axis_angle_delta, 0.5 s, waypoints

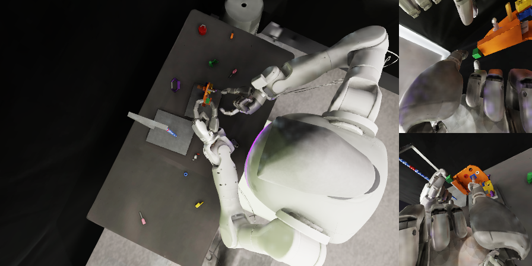R 353 -136 195, 93 36 4, 36 -93 9, 59, tips -60 -52 203, -58 -121 203, -29 -70 100, -9 -76 95, 8 -85 85. L 411 -90 227, 24 -96 14, 97 23 -6, 27, tips -46 79 194, -44 113 193, -23 78 97, -4 79 90, 17 85 83. Camera 347 107 1089, 4 -9 -100, -90 -44 0

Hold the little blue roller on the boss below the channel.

right position: 0.0 0.0 0.0; rotation: -0.48 -0.17 0.86 0.1; gripper: 6.1; index: 0.0 0.0 0.0
left position: 0.0 1.5 1.7; gripper: 3.0; thumb: 0.0 0.1 0.0; index: 0.0 -0.1 0.0; middle: 0.0 0.0 0.0
